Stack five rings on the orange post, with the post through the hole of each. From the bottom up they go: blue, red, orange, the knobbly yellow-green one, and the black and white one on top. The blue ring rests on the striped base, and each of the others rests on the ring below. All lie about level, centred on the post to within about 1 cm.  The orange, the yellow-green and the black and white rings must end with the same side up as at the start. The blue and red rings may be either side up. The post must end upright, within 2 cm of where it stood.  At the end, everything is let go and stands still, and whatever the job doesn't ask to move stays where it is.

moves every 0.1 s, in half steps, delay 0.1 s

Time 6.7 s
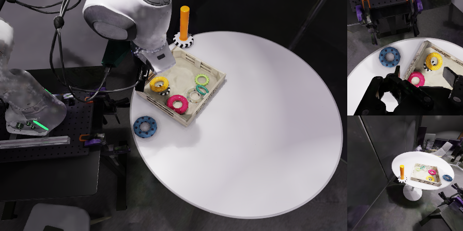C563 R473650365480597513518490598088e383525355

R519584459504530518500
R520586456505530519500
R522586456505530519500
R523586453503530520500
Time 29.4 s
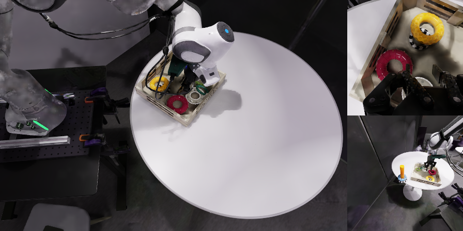C563 R505692386464593507522501598051e436555366

R499504468500492494500
R500502470499494496500
R500500472499494496500
R502500471499494496500
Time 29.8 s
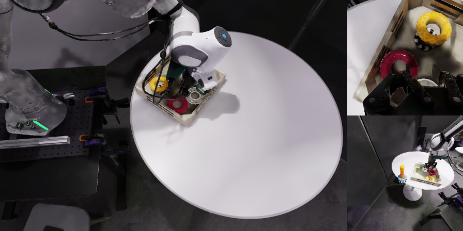C563 R504693383465593507521501598051e436555365

R504500475500492496500
R505498479500492496500
R506496483500494496500
R508494486499494496500
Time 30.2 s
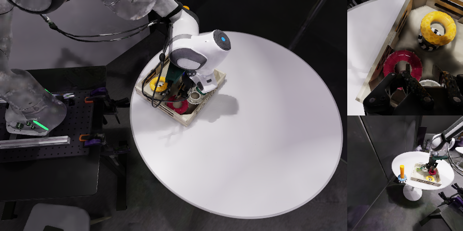C563 R503694381464593507521501598051e436555364

R508492488499494496500
R509492490499494496500
R509492490499494496500
R507494491500494496500
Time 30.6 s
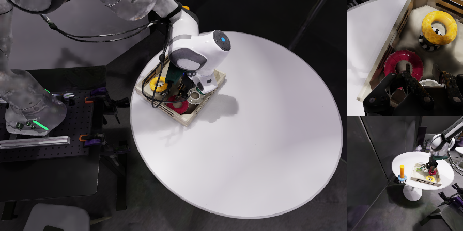C563 R503694380465593507521501598051e436554364

R504494494
R500498496
hold
hold
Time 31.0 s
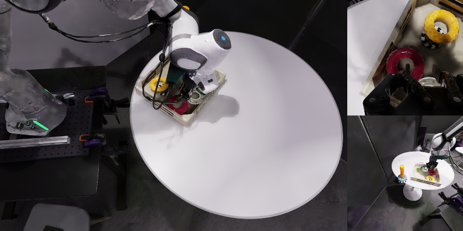C563 R504693379466594506518500598051e436554364

hold
hold
hold
hold
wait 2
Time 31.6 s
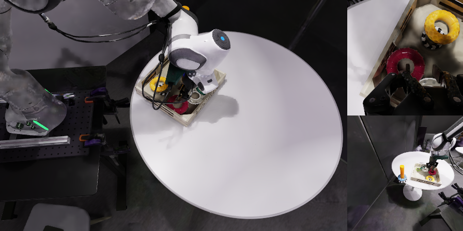C563 R504694379466594506518500598051e436554364

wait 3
R499506503
R496512508
R496522508
R498528505
R501532502
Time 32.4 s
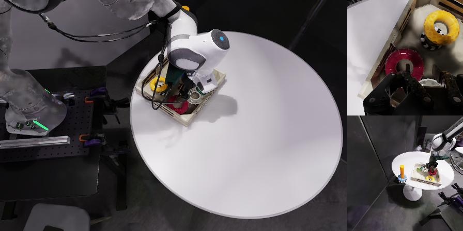C563 R503694380466594506518500598051e436554364

R503536501
R504536500
R505532502
R505530502
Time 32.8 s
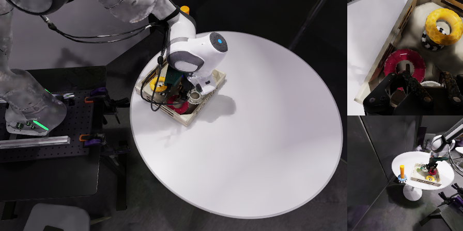C563 R503697379467594506518500598051e437555364

R508530504
R508528504
R508524504
R508518504
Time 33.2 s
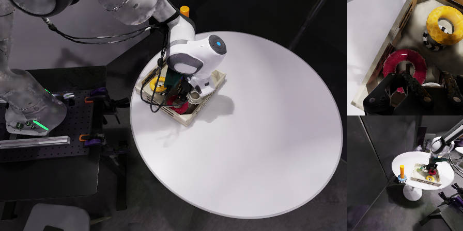C563 R502699379467594506518500598051e437556364

R510516503
R510514503
R510512503
R510510503
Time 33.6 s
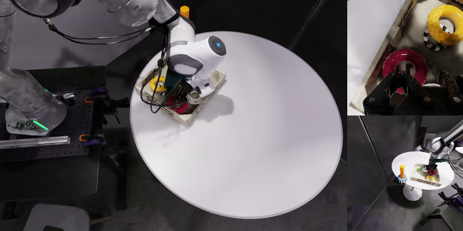C563 R503701379466594506518500598051e438557364

R508506504
R505502502
hold
hold
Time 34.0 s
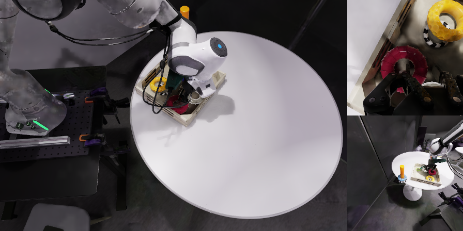C563 R504702380467594506518500598051e439558364

R496496501
R496496501
R494496502
R494496502
R494496502
R494496502
R494496502
R494496500
R496496500
R496496500
R497496499
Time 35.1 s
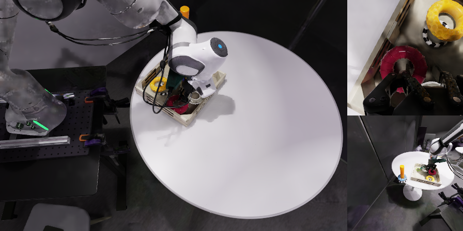C563 R504702380466594506518500598051e439558364

hold
hold
hold
hold
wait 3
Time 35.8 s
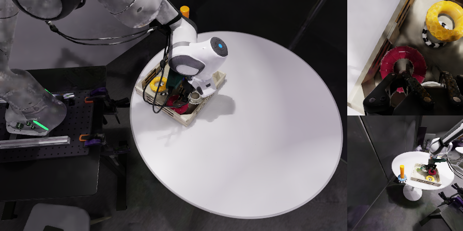C563 R504702380466594506518500598051e439558364

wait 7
R500502500500500500460
R500502500500500500460
R500502500500500500460
R500502500500500500469
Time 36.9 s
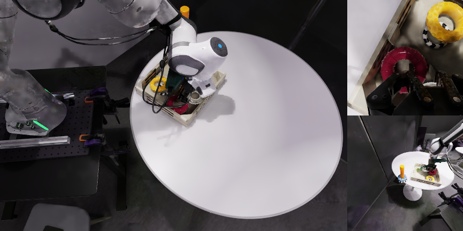C563 R503701380466594506518500598035e439558364

R502502499500500500477
R500502500500500500477
R500502500500500500477
R502502499
R500502500
R500502500
R500502500
R505490507500514500490
R507478512500528500490
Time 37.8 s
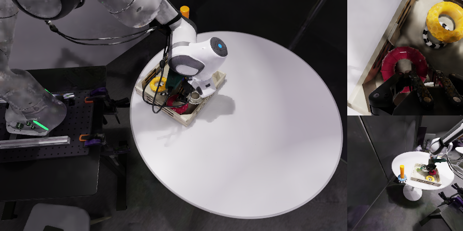C563 R503701380466594506519500598030e439558364

R512466527498542501490
R515454539497548499490
R519452557497552499490
R520454571498554501490
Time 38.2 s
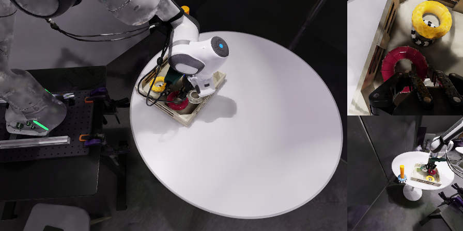C563 R506698384468594513537500593030e438557365

R523466583498554501490
R525476589498554501490
R531490593498554501490
R537500593497554499490
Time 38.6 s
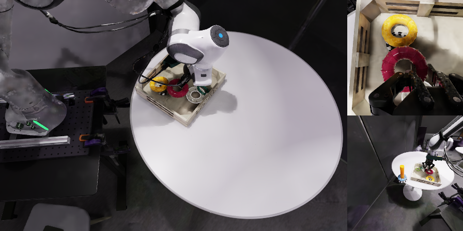C563 R508693396472594521560500580030e436555368

R533504567497540499490
R533514560499536498490
R535522553499536498490
R536528551499536498490
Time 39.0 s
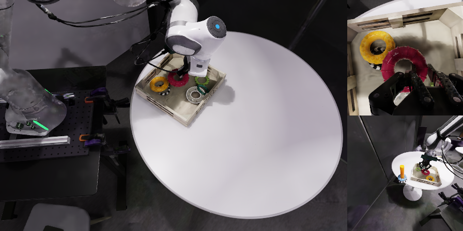C563 R510692407476594525575501566030e435555371

R532526539499526498490
R530528536499526498490
R528528530499528498490
R528528528499528498490
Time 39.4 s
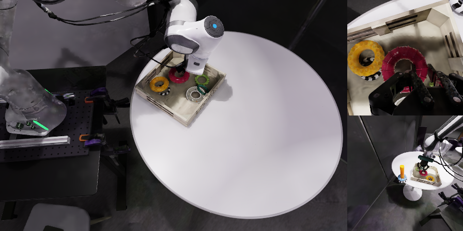C563 R511694411479594528583502556030e436556373

R525528527501526497490
R523522521501520497490
R520524518501522497490
R518524515499524498490
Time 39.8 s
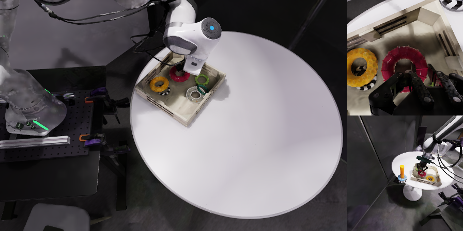C563 R513697414483594530589502546030e436558374

R516526515499528498490
R514526514499524498490
R511522511499518498490
R507516508499512498490
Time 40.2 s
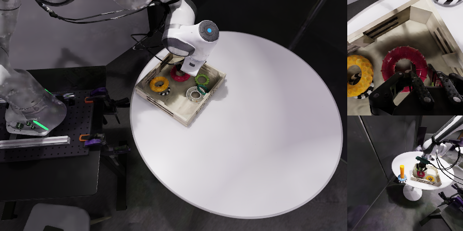C563 R514699415486594531593502537030e437559375

R508512505499508498490
R508508505
R508508505
R508508505
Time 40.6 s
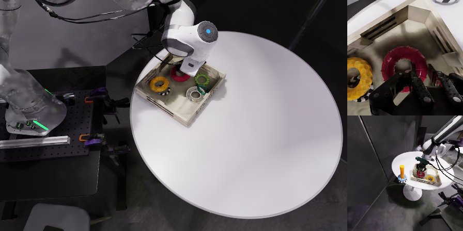C563 R514700415487594532594502534030e437559375

R507508506
R504506505
R503504503
hold
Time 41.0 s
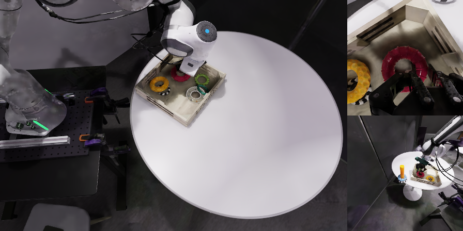C563 R515701416488594531594501533030e437560376

hold
R504498499
hold
hold
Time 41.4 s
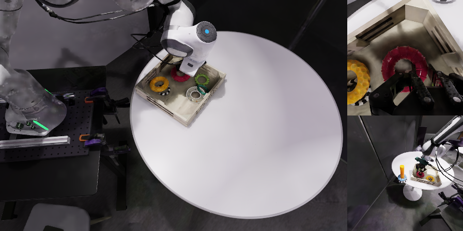C563 R515701416488594532595501532030e437560376

hold
R501500502500498500522
R501500502500498500522
R500500500500498500522
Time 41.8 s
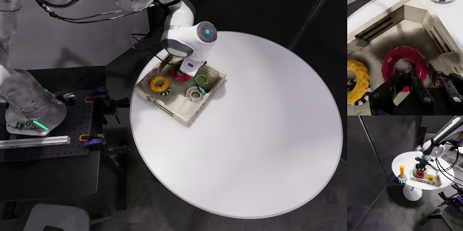C563 R515701416489594532595501532034e437560375

R499502498500498500514
R499502498500498500505
hold
hold
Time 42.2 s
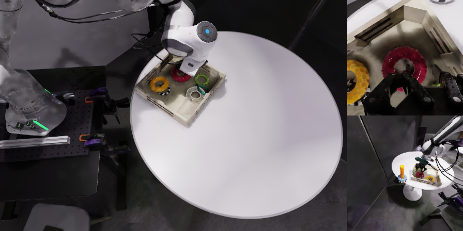C563 R515701416489594532595501532051e437560375

hold
hold
hold
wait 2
R500476500
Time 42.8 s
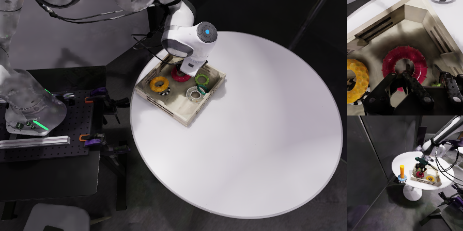C563 R515701416489594532594500533051e438560375

R499452498
R496448491504488505536
R491448482507476508536
R489462470511462511534
R489480464513454512524
